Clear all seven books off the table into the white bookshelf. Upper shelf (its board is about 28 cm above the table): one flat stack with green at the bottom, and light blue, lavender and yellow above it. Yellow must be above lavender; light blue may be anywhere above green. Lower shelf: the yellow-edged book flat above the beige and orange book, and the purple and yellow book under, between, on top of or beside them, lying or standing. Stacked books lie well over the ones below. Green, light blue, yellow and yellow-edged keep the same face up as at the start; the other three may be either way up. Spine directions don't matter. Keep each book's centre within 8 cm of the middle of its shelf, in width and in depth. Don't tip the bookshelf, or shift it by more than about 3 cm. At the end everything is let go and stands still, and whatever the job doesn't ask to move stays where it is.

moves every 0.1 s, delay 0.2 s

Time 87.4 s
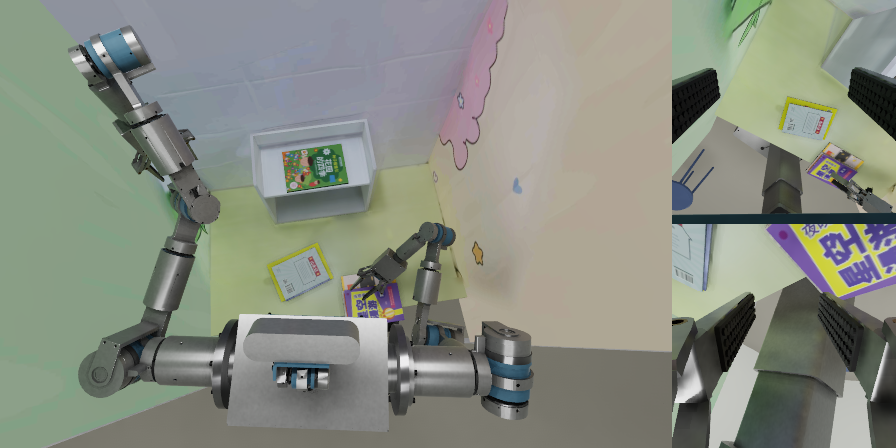C571 R514804286438566459572527436049e562762248 L394699355497600500577502564091e426666315

R490496484483518520500e508504472
R492497483483517521500
R493498483485518522500
R495499483486518522500
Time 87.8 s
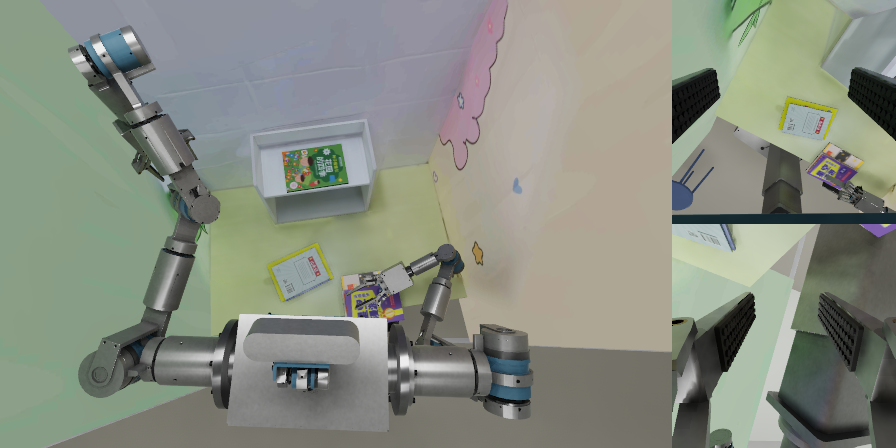C571 R509802279412532466543525413049e563763238 L394699355497600500577502564091e426666315

R500500481489520522500
R504501480492522521500
R517500475497525517500
R528498471502528513500
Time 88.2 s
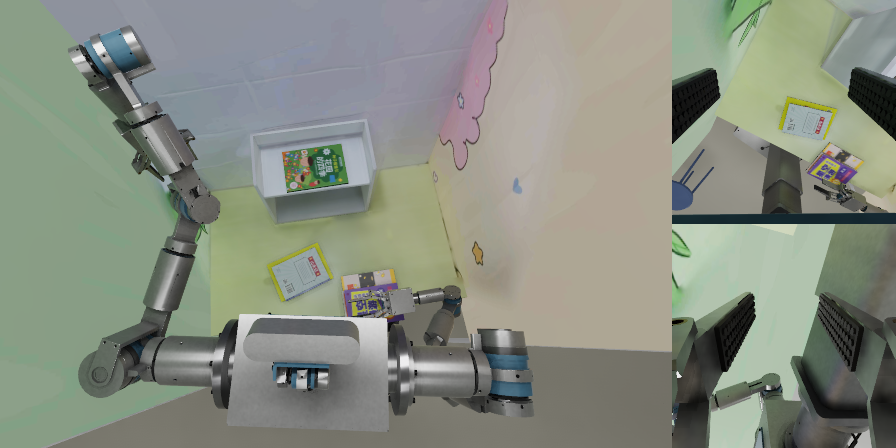C571 R508802271400495493506521402049e564762223 L394699355497600500577502564091e426666315

R535508472509526507500
R539519475515523502500
R534524485518519493500
R527527493519516485500
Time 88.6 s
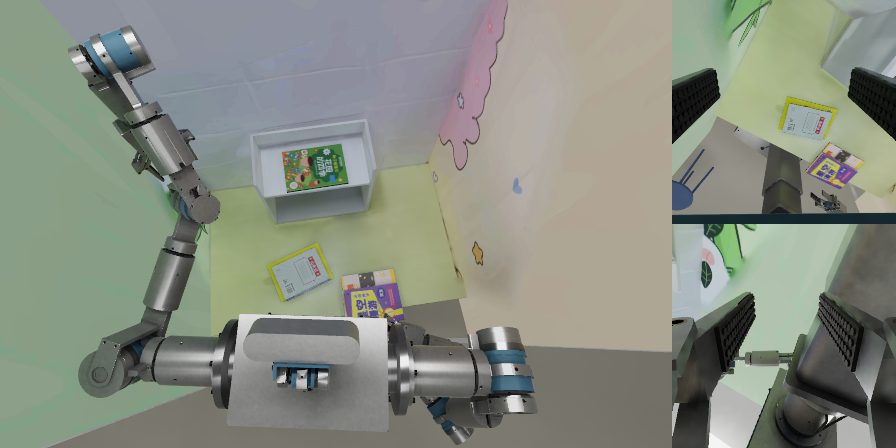C571 R522805259406481529466535413049e567759208 L394699355497600500577502564091e426666315

R522525496519515482500
R521523498518514481500
R520522499517514480500
R519521499516515479500
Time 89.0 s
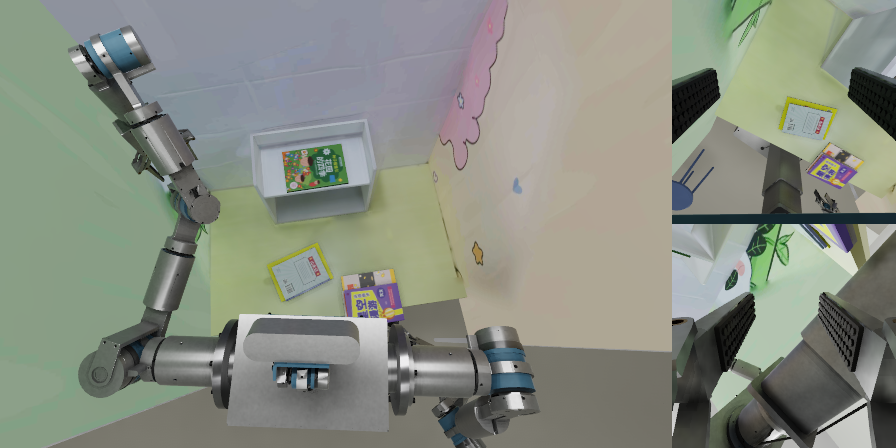C571 R532816256412494547462568437049e571756200 L394699355497600500577502564091e426666315

R518520499515516478500
R518519499514515478500
R517518500514515479500
R518518501514516479500
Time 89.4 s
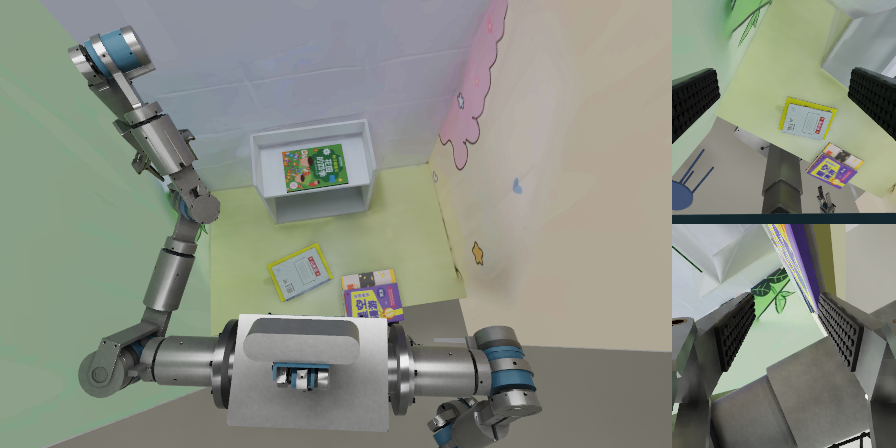C571 R541824256426509566479591464049e566752193 L394699355497600500577502564091e426666315

R514514501510513483500
R510510501507510487500
R505505500504505493500
hold
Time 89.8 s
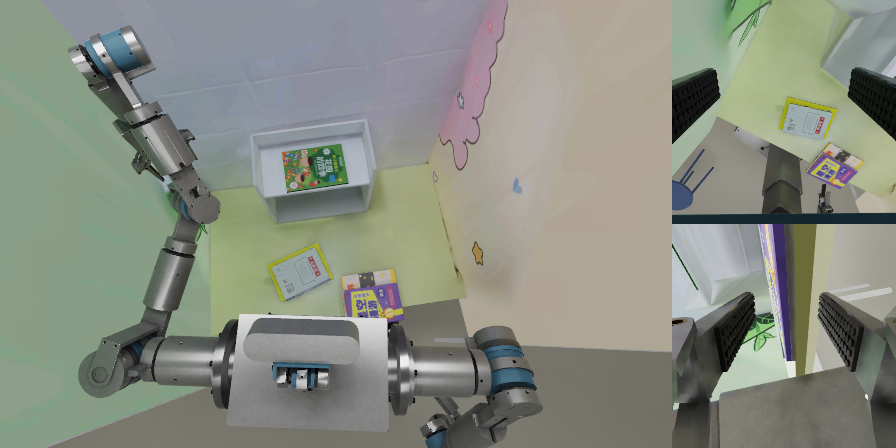C571 R547830256444516581502598482049e561750191 L394699355497600500577502564091e426666315

hold
hold
R493500510
R486500519
R482500524
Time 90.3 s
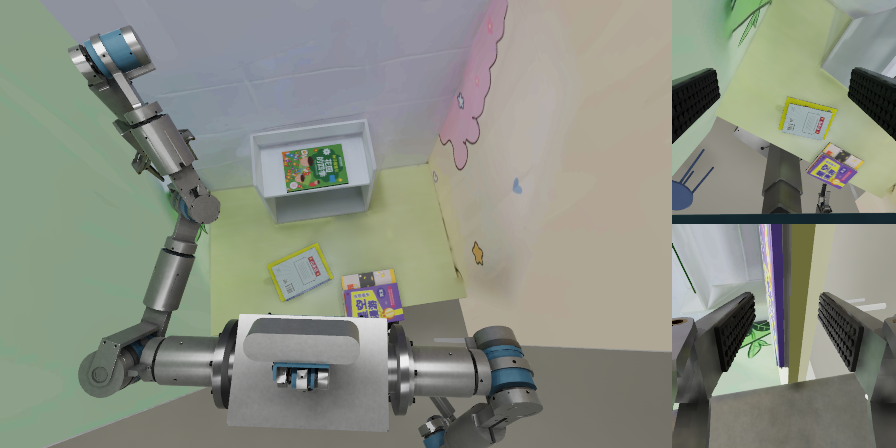C571 R546831257445516582502598482049e559749191 L394699355497600500577502564091e426666315

R481500526
R482500524
R484499522
R491495512500501500487
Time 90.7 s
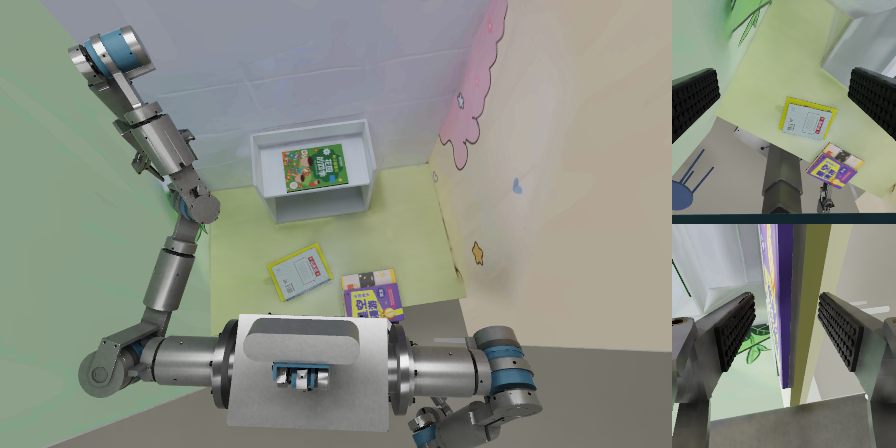C571 R539831268446516582502598482049e552748194 L394699355497600500577502564091e426666315

R497490503500501500487e495492489
R499489500500500500480e499491485
R500489499500499500488
R500494499500500500470
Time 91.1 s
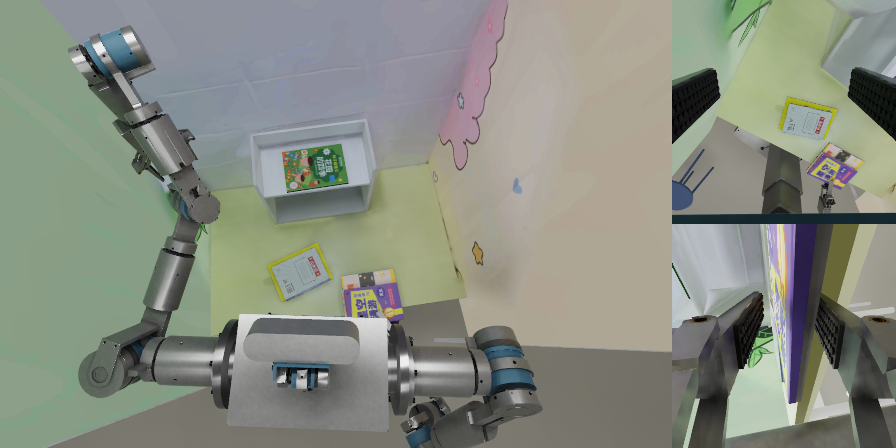C571 R537828271446516582502598482031e548747193 L394699355497600500577502564091e426666315

R500499500500500500477
R500500500500500501485
R500500500500500501485
R500500500500500500485
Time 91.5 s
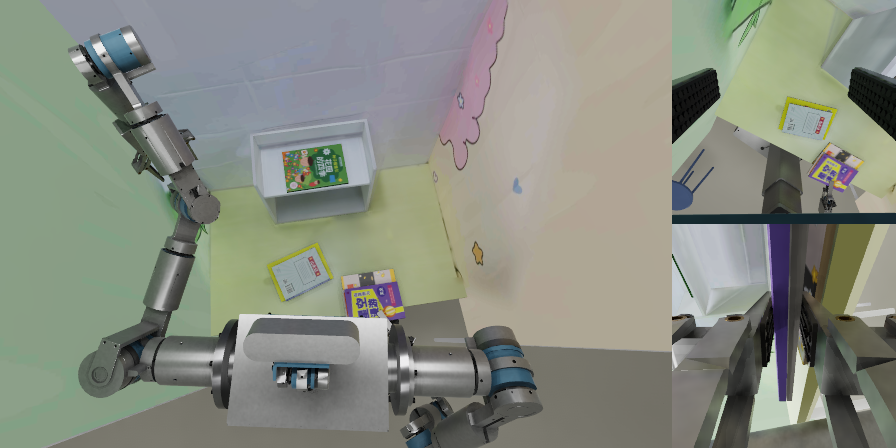C571 R537826271446516582503598483016e548745192 L394699355497600500577502564091e426666315

R500490500498500500490
R500481501496500500490
R499480499497500499490
R499480499498500499490e493480479
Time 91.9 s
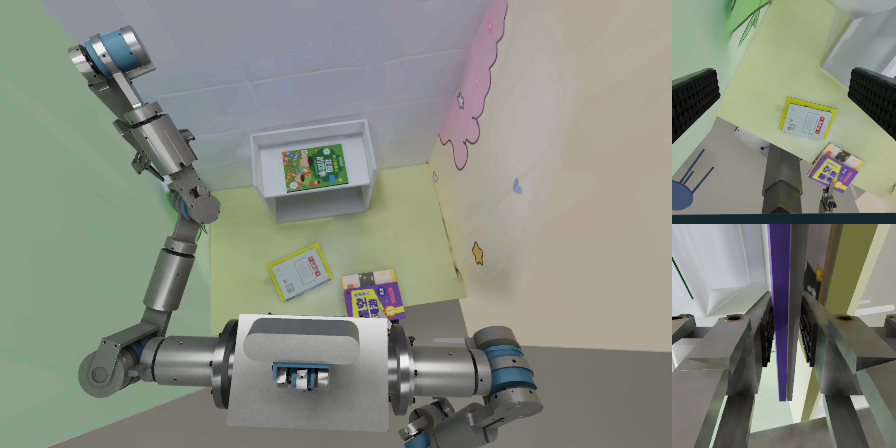C571 R537823271445519582502598479016e545742190 L394699355497600500577502564091e426666315

R499489499e500487483
R499497498
hold
hold
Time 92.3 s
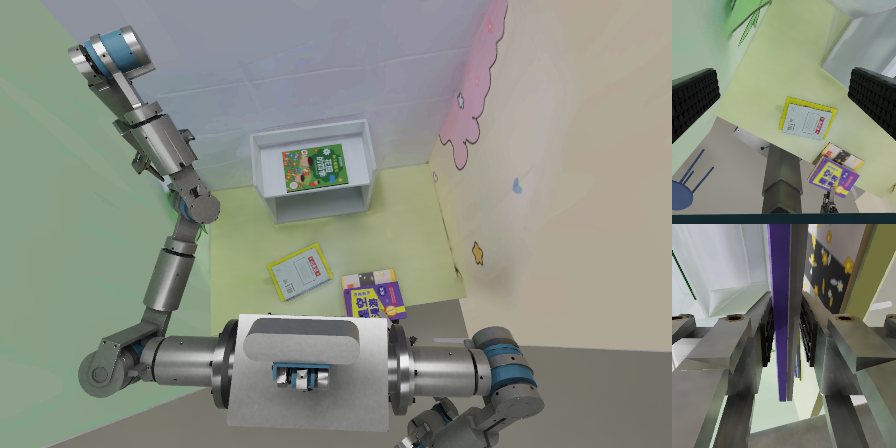C571 R537818271446521581502597476016e542737185 L394699355497600500577502564091e426666315

hold
R493499513499495499490
R486497526498489498490
R478495540497484497490
R473495550496481497490e525522510
R472494555498482497490e532529517
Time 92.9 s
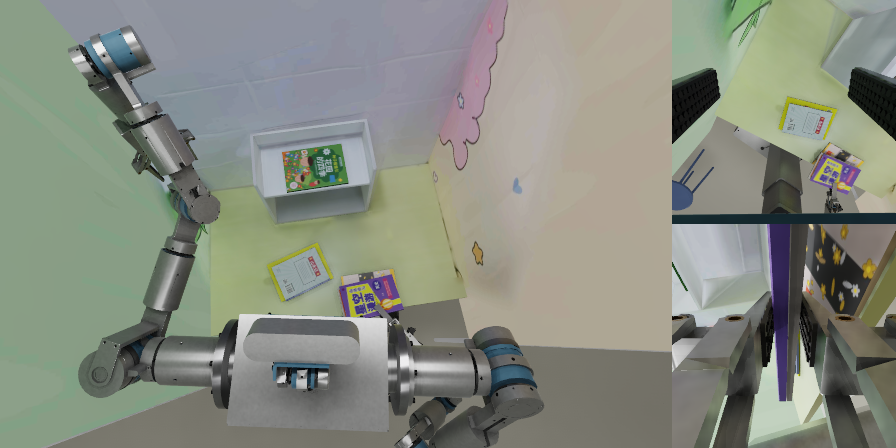C571 R531817281435525571507596473016e545741188 L394699355497600500577502564091e426666315

R472495556499484497490
R472495558499487498490
R472495559500489498490
R472496559501493498490
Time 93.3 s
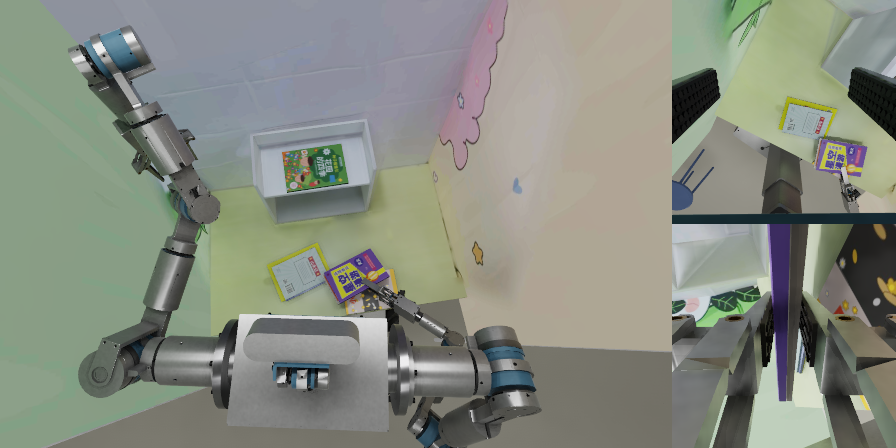C571 R520815306421530553517594471016e554753200 L394699355497600500577502564091e426666315

R473496560501496499490e506516547
R472497560501500501490e501510542
R473497560503504501490
R472498560503508501490
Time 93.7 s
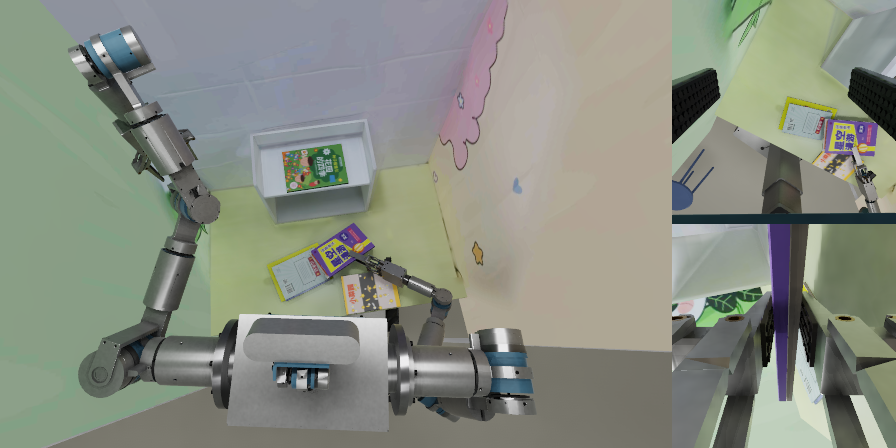C571 R509815332418531548519594472016e556760220 L394699355497600500577502564091e426666315

R471499559503511502490
R469500557503514503490
R467500557502516503490e477491521
R471506549500514502490e483492520
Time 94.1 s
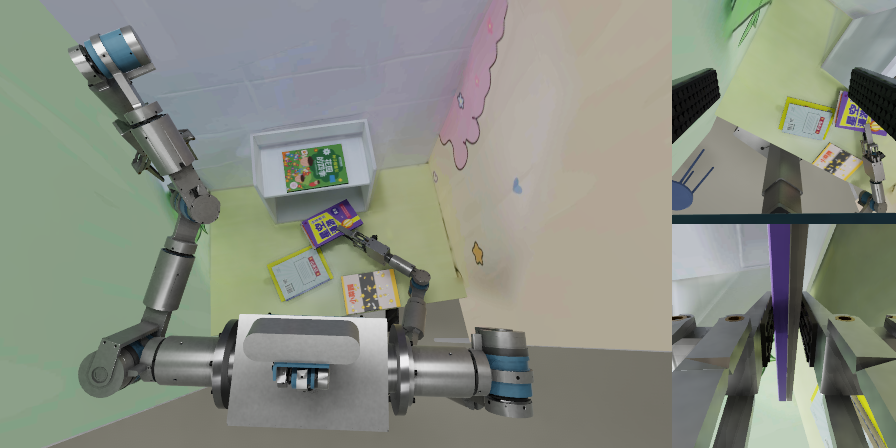C571 R497815358426526562513596474016e549758233 L394699355497600500577502564091e426666315

R477512542500513501490
R481513533500514501490
R483513524500514501490
R489513517500508501490e501498517
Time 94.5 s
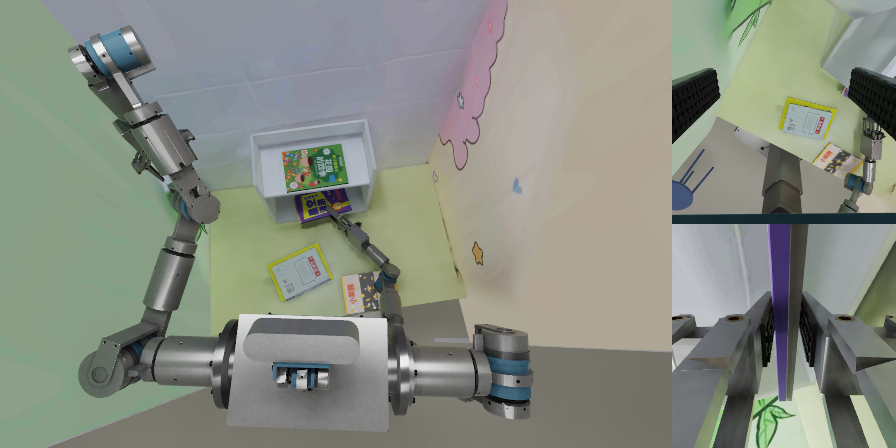C571 R487820376441525577506596474016e542754243 L394699355497600500577502564091e426666315

R496513513
R501505509500500501514
R501497505500500501511
R500498501500500500509
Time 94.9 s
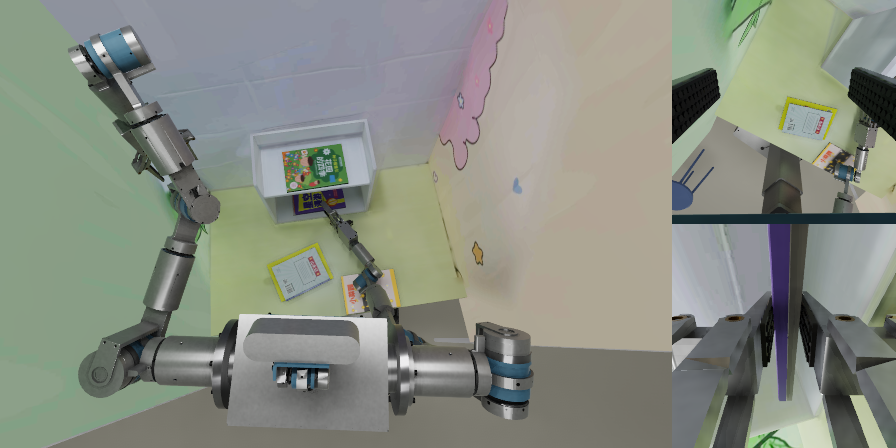C571 R483824382446524580503596474017e540753249 L394699355497600500577502564091e426666315

hold
hold
hold
R500502501493500498509
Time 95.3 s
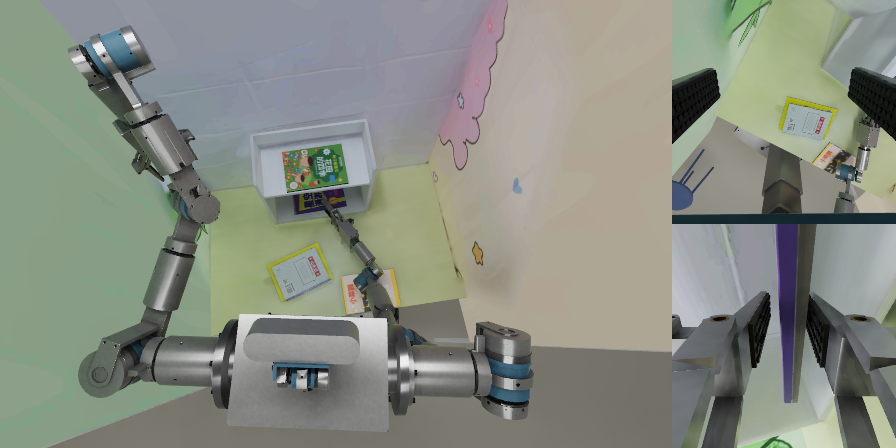C571 R484823383446524581503596474025e541753249 L394699355497600500577502564091e426666315

R499503501486500497509
R499503500485500496514
R500505499484499495510
R502503490492499495505e514510490
R505502480499499496500e516512479
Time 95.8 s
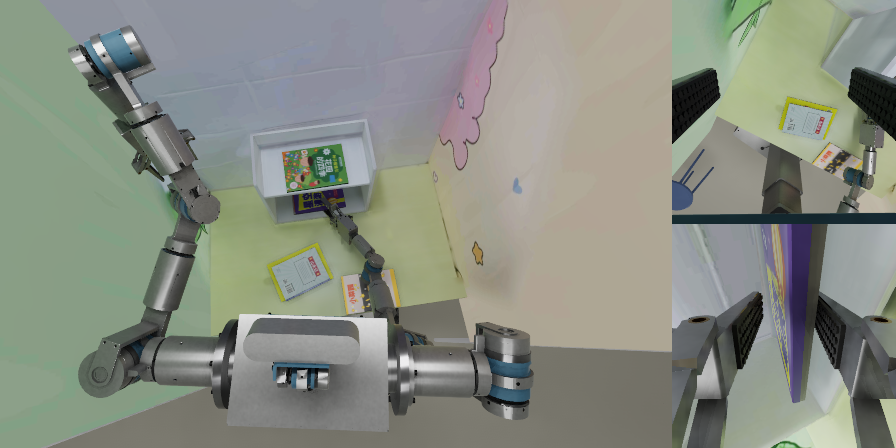C571 R483825382447543573503587450041e541755244 L394699355497600500577502564091e426666315

R505502477
R504502477
R508495476503498493500
R512489475506497486500e510504466
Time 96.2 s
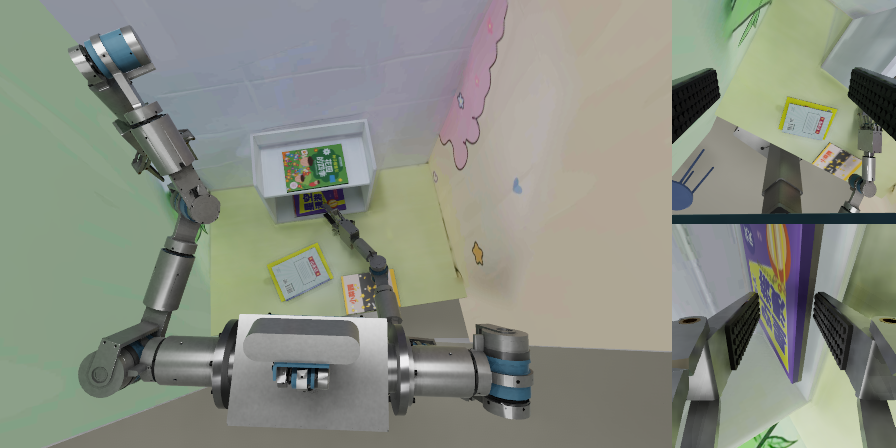C571 R486825374448545572507587451042e545757235 L394699355497600500577502564091e426666315

R516486468509495479539e512503457
R521484463513493474539
R523493464510493472526
R523502466506493471507
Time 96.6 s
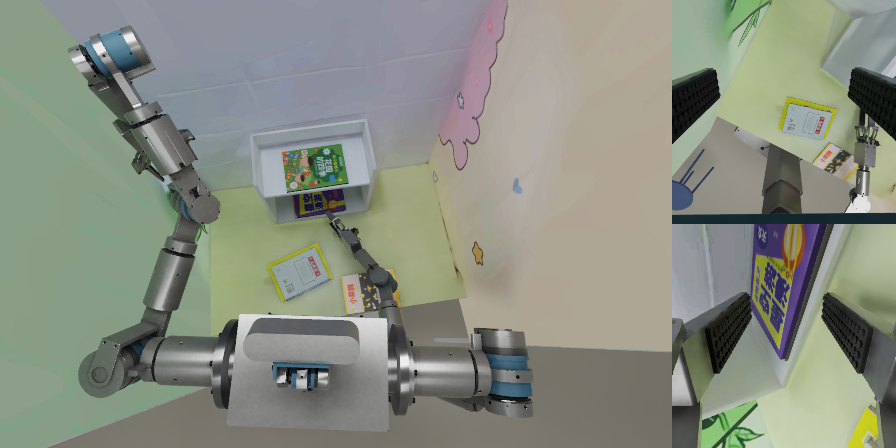C571 R492818361457550575535586464073e546757220 L394699355497600500577502564091e426666315

R524502465503490471500e498489470
R525503463500488472500e506493474
R528504463497485472500
R527504463494485474500
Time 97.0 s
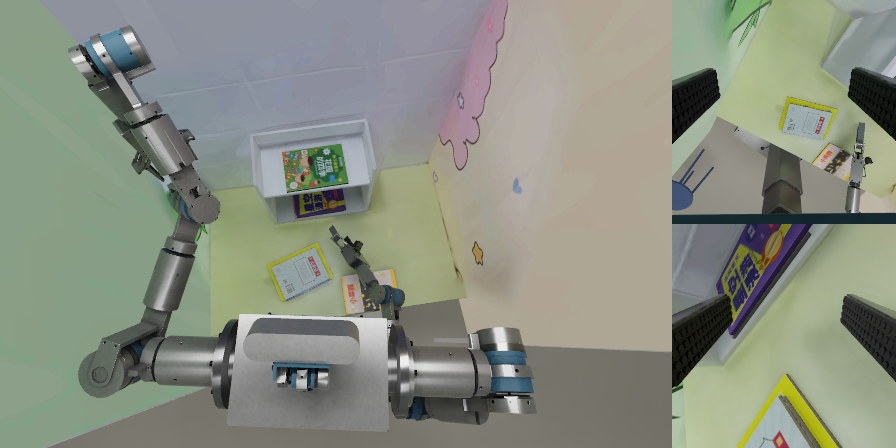C571 R502818346470563572574563476080e544752206 L394699355497600500577502564091e426666315

R527503466490484476500e512509505
R527504467486484478500e517518521
R528504473483484479500
R525505475480485481500
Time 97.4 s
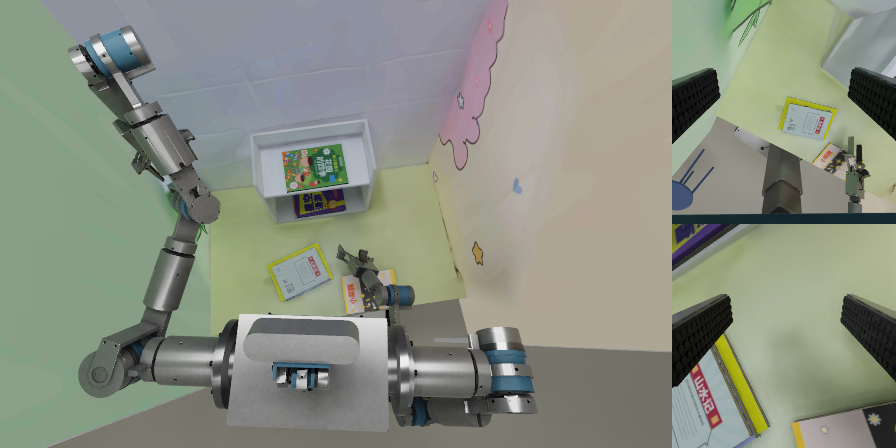C571 R513820330481582553595529490080e545753208 L394699355497600500577502564091e426666315

R522503482478488485500e500513567
R520504485476490486500e506511578
R519507492478491490500
R514511495480492496500
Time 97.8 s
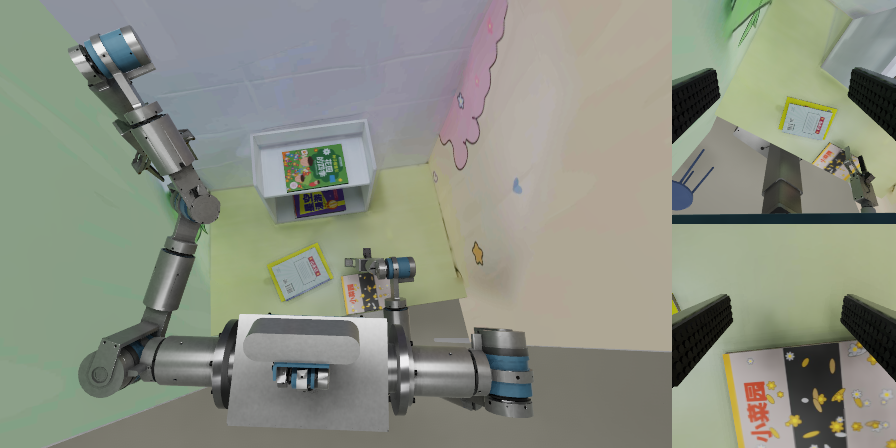C571 R523822319495598518600504505080e547758230 L394699355497600500577502564091e426666315

R508518498489495497500e516503533
R504524499497497497500e522508511
R504516498500497498500
R502504499
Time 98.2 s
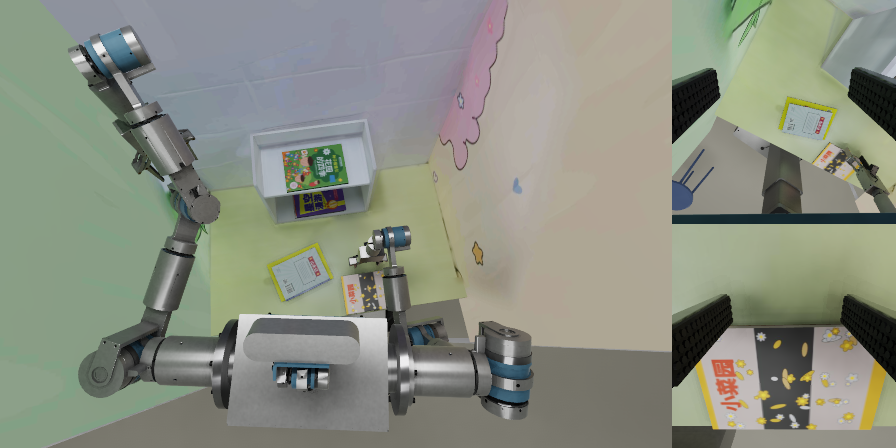C571 R526830317500600499599501513080e550759247 L394699355497600500577502564091e426666315

hold
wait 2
R498507501
R497514501
R498514501
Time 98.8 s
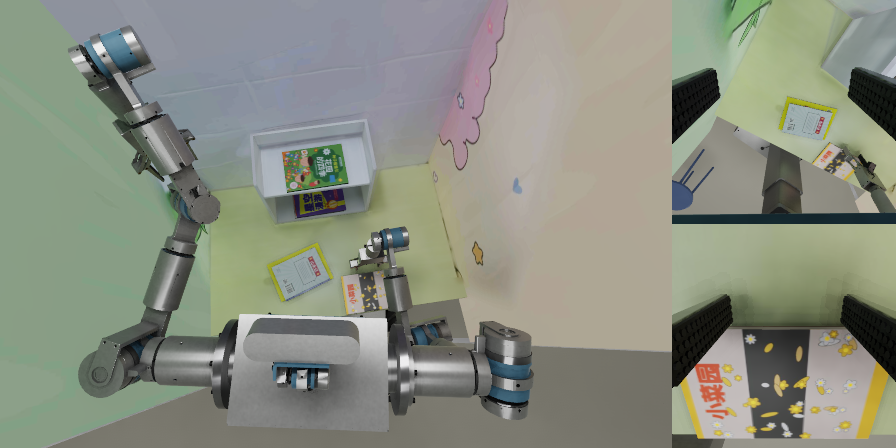C571 R527832318500600500599500514080e553760247 L394699355497600500577502564091e426666315

R499512500500501501500e514504505
R501506492e517506500
R505501486
R504500482
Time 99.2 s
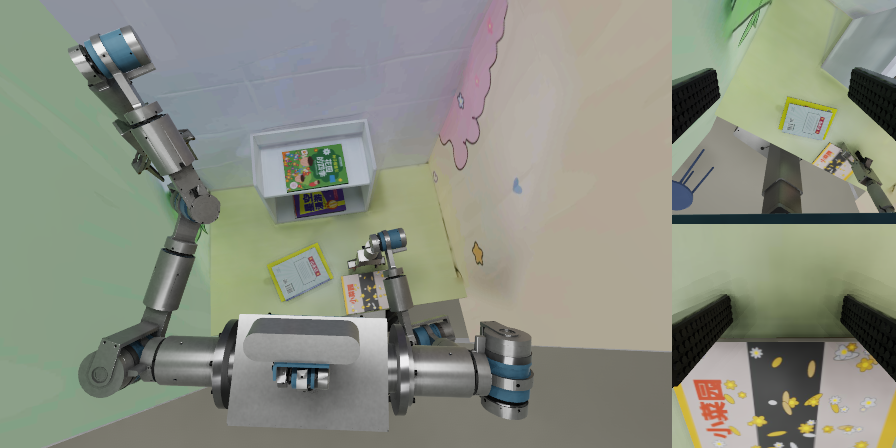C571 R527837317500600500599500513080e555761246 L394699355497600500577502564091e426666315

R502501480
R503501479e512505488
R504500480e514505489
R505501482
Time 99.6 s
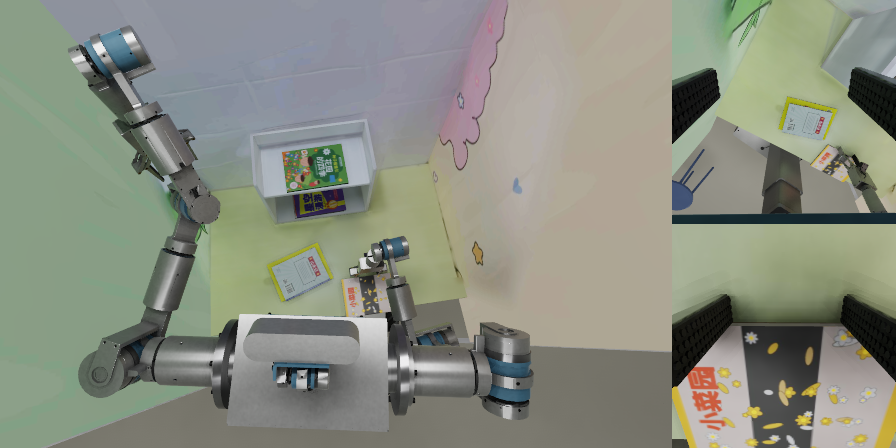C571 R527837309499600500599501513080e559763240 L394699355497600500577502564091e426666315

R503501482
R501495494
R499490507
R500471504500501501500
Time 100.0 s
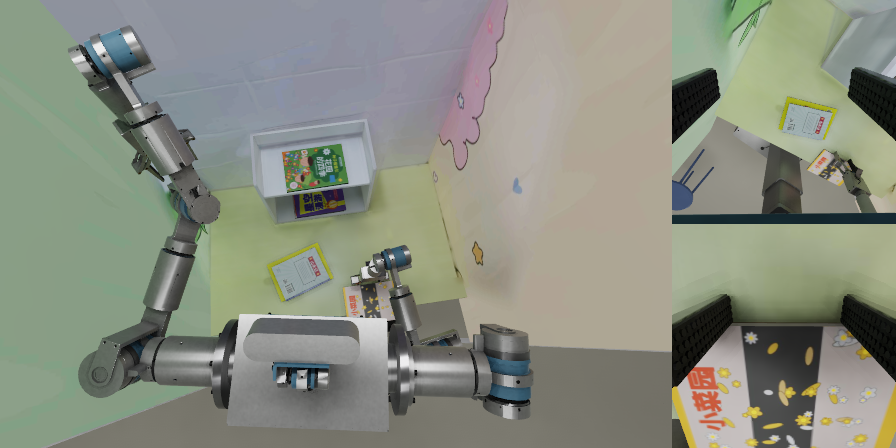C571 R528837302500600499599500513080e562764236 L394699355497600500577502564091e426666315

R502454497501502503500e502500510
R504453489494504504471e499498521
R506458482486506504471
R499470479481510509482
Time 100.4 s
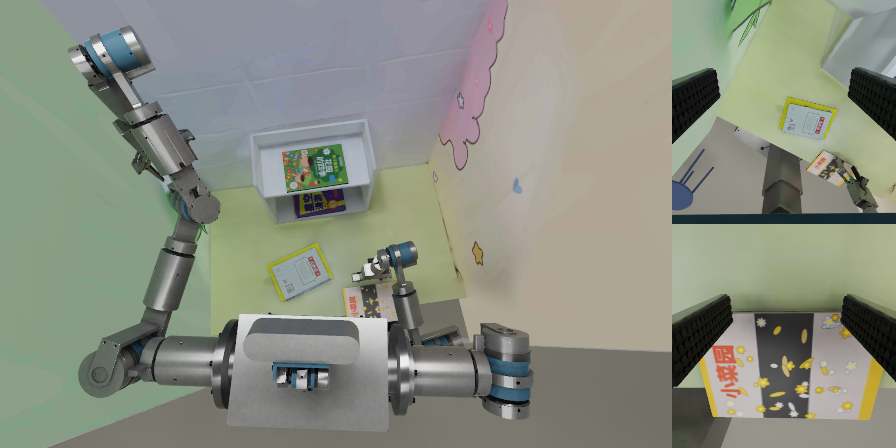C571 R530820301496600496599504509069e561763241 L394699355497600500577502564091e426666315

R492481476478514513500
R488487473477515516500
R486490474478515517500e503499503
R485494474480516518500e506502494
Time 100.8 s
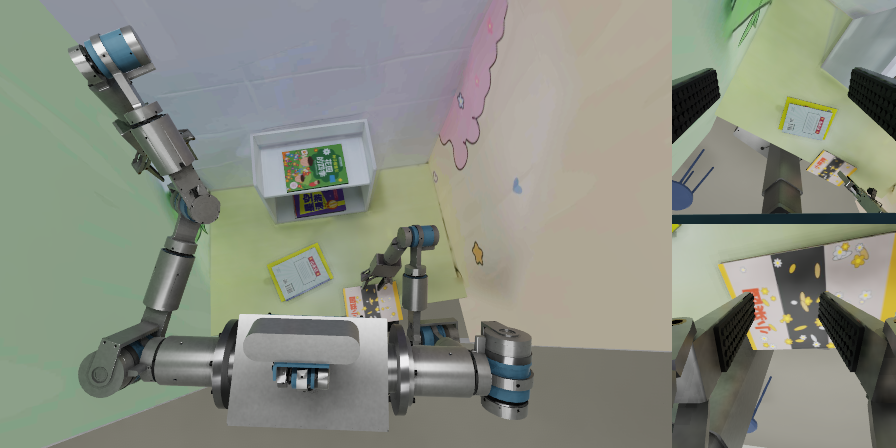C571 R526810291474591469596523487049e558761249 L394699355497600500577502564091e426666315

R486496473482515519500
R484499470483516520500
R483501470484518520500
R483504469486519520500
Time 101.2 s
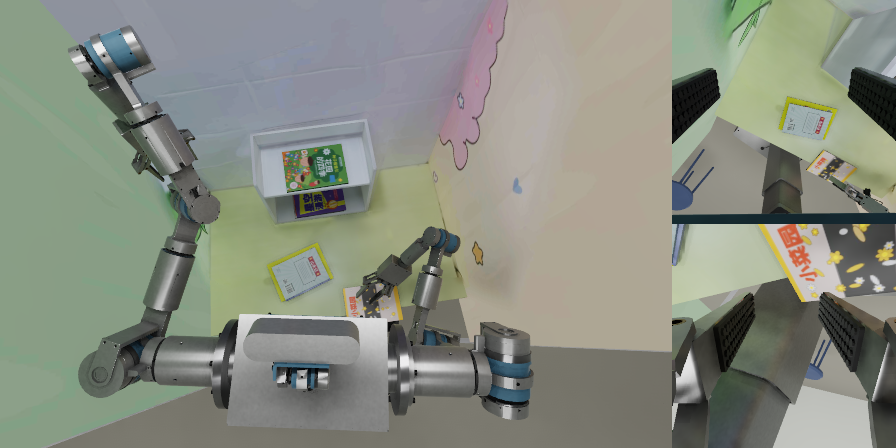C571 R520808279440568457579542456049e558761243 L394699355497600500577502564091e426666315

R484507469489520521500e505501452
R488511468491523520500e507498444
R492513467493524519500
R501515467496525517500
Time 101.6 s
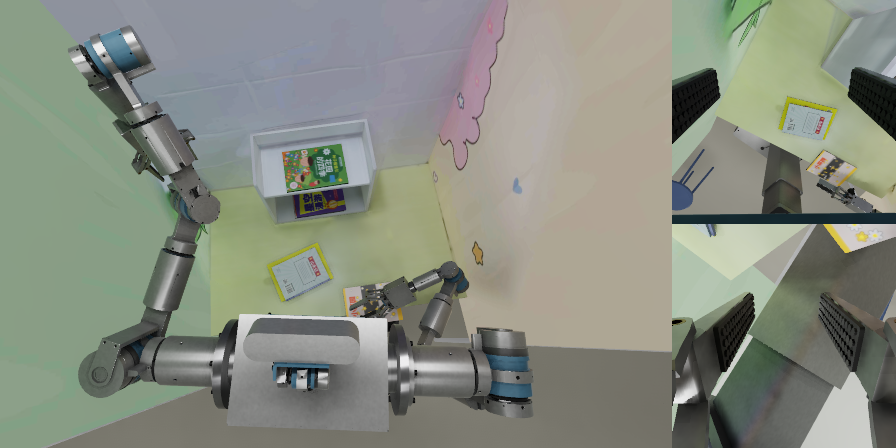C571 R512811267411537472545553428050e558761226 L394699355497600500577502564091e426666315

R509515468497527516500
R522520474501527514500
R532524480506527513500
R539524490512525506500
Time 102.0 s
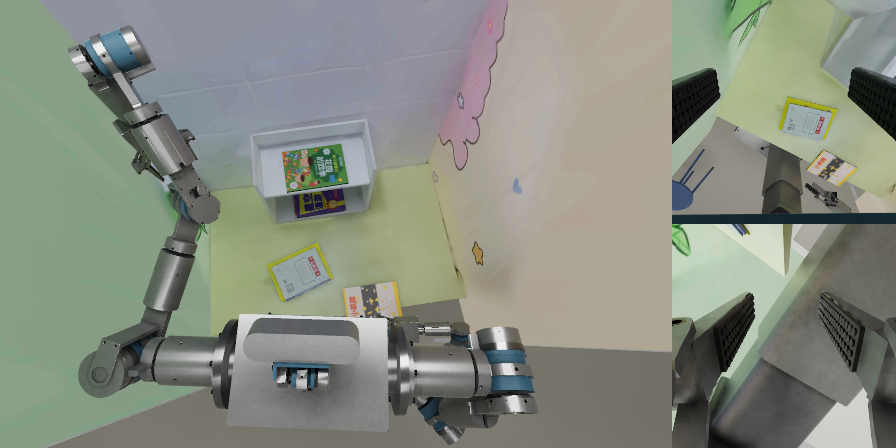C571 R515818253401512509500559419050e562758207 L394699355497600500577502564091e426666315

R543523498516523498500
R537519503518521492500
R532516506518520487500
R527513506517519484500
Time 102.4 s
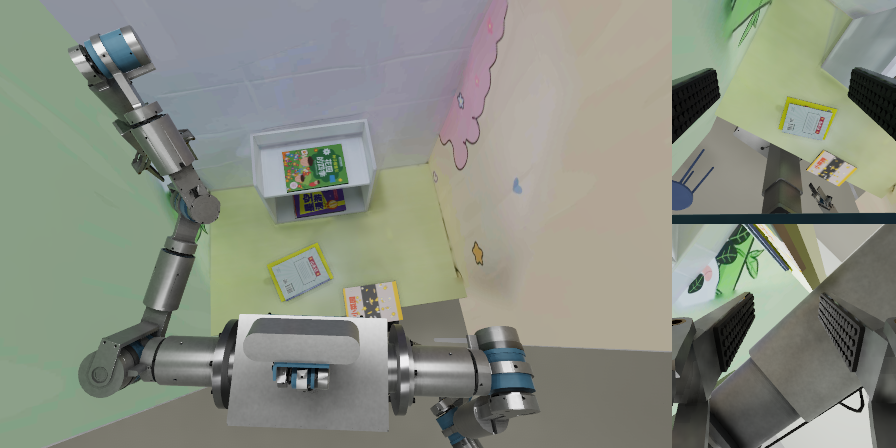C571 R532828251411506545476578442050e571757201 L394699355497600500577502564091e426666315

R523510507516518482500
R520508507515518482500
R519507507514518481500
R514505505510515485500
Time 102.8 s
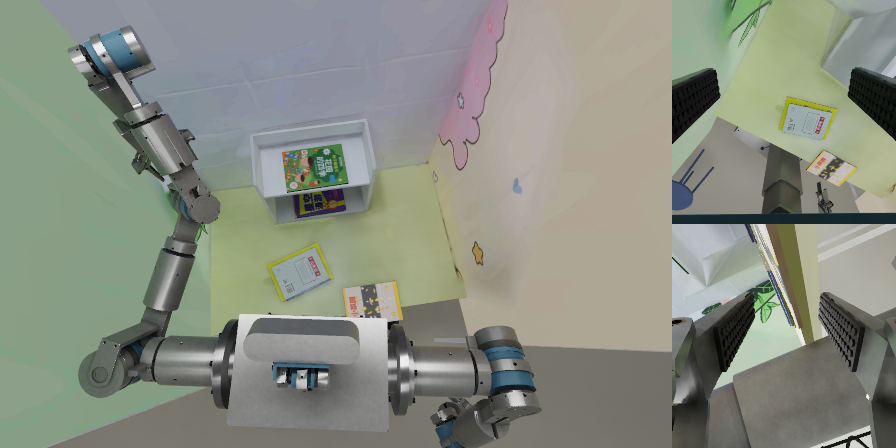C571 R543832254430513570488595471050e568754196 L394699355497600500577502564091e426666315

R508503503507511489500
R504501502503505494500
hold
hold
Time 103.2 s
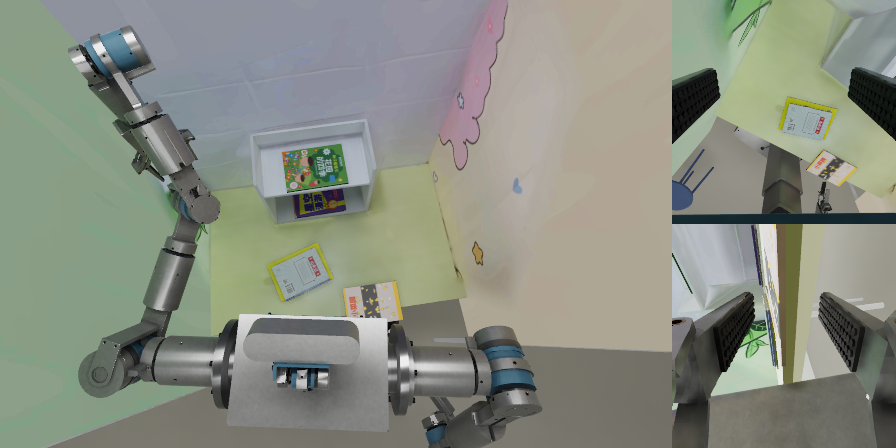C571 R546834256445516582501598482050e563752194 L394699355497600500577502564091e426666315

hold
hold
R494500510
R488501519
R483500525501501500500
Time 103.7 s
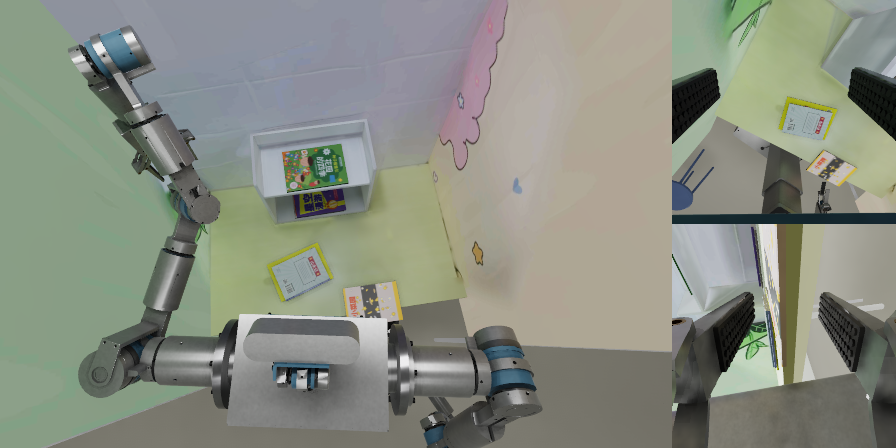C571 R546834257446517582502598481050e560751194 L394699355497600500577502564091e426666315

R482500527
R484499525
R486499522
R492496512500500500487
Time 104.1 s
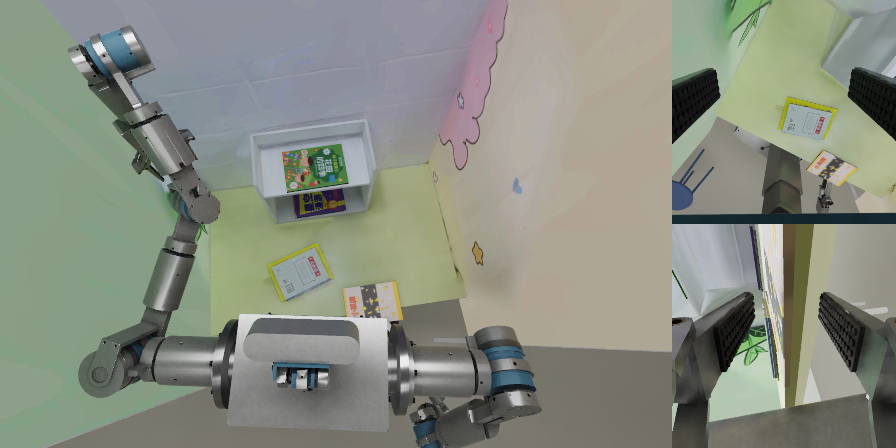C571 R540834268446516583502598482050e554751197 L394699355497600500577502564091e426666315

R498493503500500500487e495494492
R499492500500500500480e497493489
R500492499500500500489
R500492499500500500484
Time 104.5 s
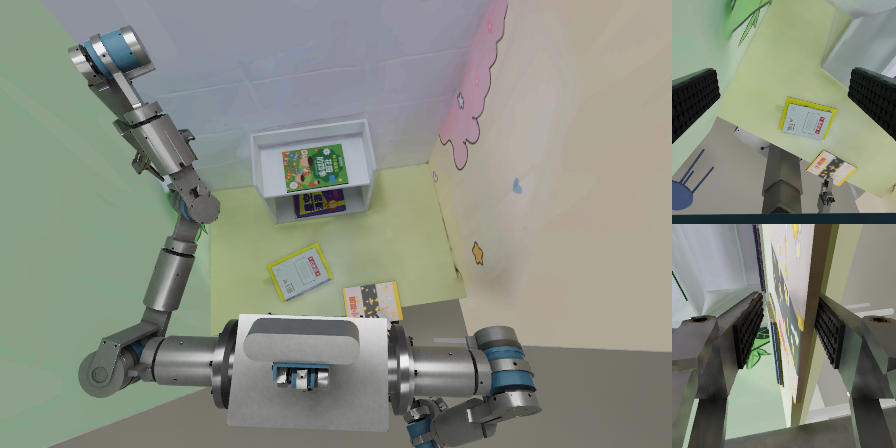C571 R538832271446516583502598482031e550750198 L394699355497600500577502564091e426666315

R499492500500500500490
R500495500500500500480
R500498500500500500486e502498494
R500500500500500501494e503498495
